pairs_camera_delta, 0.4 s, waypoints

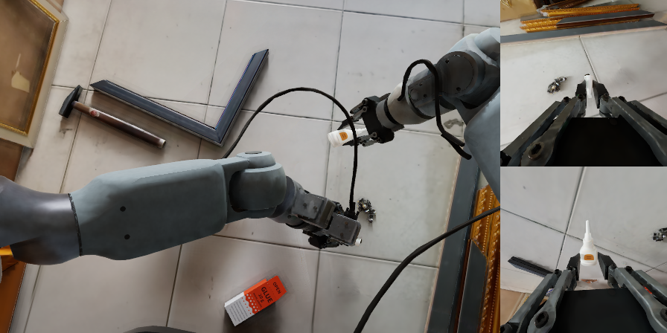R 204 -66 699, -37 23 90, 31 94 -11, 33. L 212 152 661, 70 42 58, -41 90 -17, 13. Camera 737, -2 -21 -98

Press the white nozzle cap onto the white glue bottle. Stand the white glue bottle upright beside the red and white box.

R: position x=+0 y=+1 z=+0 rotation rx=-0.1 ry=+0.0 rz=+0.1 grip=-33 | L: position x=+1 y=-2 z=-2 rotation rx=+0.3 ry=+0.3 rz=+0.1 grip=-13
